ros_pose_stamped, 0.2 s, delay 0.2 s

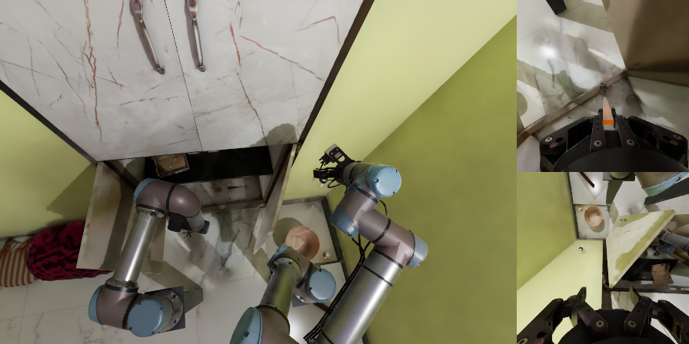R 380 -366 613, 49 1 -87, -2 100 0, 87. L 575 260 -236, 26 2 -97, 48 86 14, 20. Camera 75 6 1399, 38 -14 -92, -16 -98 9
right_pose: {position: {x: 0.3797, y: -0.3656, z: 0.6131}, orientation: {x: -0.011, y: 0.967, z: 0.001, w: 0.254}}
right_gripper: {position: 0.0874}
left_pose: {position: {x: 0.5753, y: 0.2604, z: -0.2355}, orientation: {x: 0.256, y: 0.958, z: 0.042, w: 0.125}}
left_gripper: {position: 0.0198}

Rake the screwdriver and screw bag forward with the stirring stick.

right_gripper: {position: 0.0875}
left_pose: {position: {x: 0.5823, y: 0.2839, z: -0.2373}, orientation: {x: 0.181, y: 0.976, z: 0.008, w: 0.117}}
left_gripper: {position: 0.0001}
